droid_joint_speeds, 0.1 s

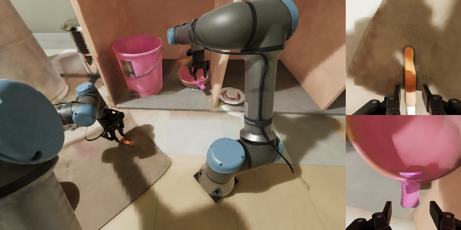R joints -111 -116 -85 -85 86 -4, 484 -657 120, -27 1 -96, -28 -96 7, 64. L joints -111 -116 -103 -58 80 130, 449 -61 16, -21 -12 -97, -48 88 0, 38. Camera -128 -12 692, 57 -39 -72, -59 -81 -3

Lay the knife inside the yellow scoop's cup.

[0.00, 0.00, 0.00, 0.00, 0.00, 0.00, 0.27, 0.00, 0.03, 0.00, -0.03, 0.00, 0.00, 0.57]
